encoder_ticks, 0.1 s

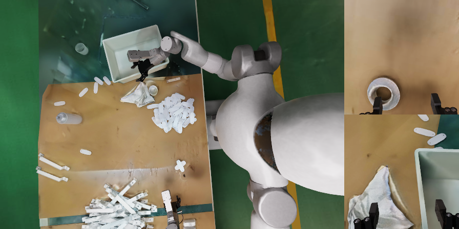R joints -6 14 23 -117 -15 55 52, 460 -320 204, 77 22 -60, 28 -96 1, 71. L joints -87 77 123 -91 -22 16 -48, 322 424 60, 3 -14 -99, -97 -24 0, 62. Camera 287 -31 994, 0 -7 -100, -100 7 0
1984,2207,2312,712,1878,2675,2642,71,1058,2921,3448,1013,1795,2232,1496,62

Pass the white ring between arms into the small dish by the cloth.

1984,2207,2312,712,1878,2675,2642,71,1055,2908,3444,1041,1790,2217,1485,65
